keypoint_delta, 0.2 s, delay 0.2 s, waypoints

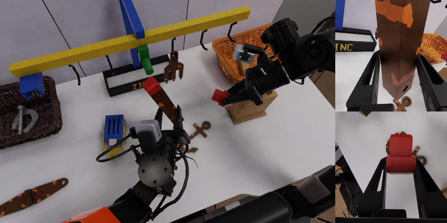R 152 471 279, -74 67 -10, 27 42 87, 30. L 5 462 241, 13 3 99, 92 -38 -11, 42. Camera 655, 0 89 46, 100 0 0

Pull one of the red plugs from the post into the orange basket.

R535490517529539560520509507 L539520517454541504528499493
